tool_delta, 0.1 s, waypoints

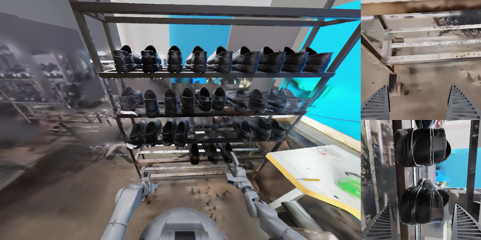R 400 708 524, 3 16 99, 1 -99 16, 119. L -209 840 393, 0 86 52, 100 1 -1, 119. Base. Camera 559, 0 54 84, 100 -1 0

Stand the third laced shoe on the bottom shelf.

R505494466501499499501 L500500500 B499500500
